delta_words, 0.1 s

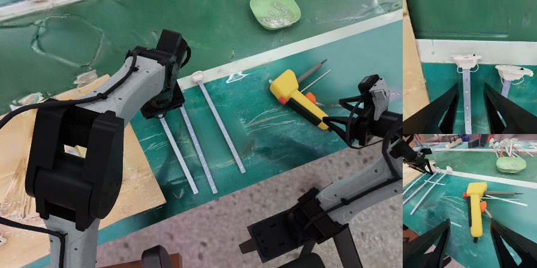R 332 603 333, -65 51 56, 69 9 71, 70. L -87 672 376, -11 97 22, 91 1 41, 44. Camera 695, 3 91 41, 100 -3 0

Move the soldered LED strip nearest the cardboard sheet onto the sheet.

R right 13 up 43 tipaway 1 cw 1 tipright 3 open 1 L left 3 down 1 away 1 ccw 1 open 1
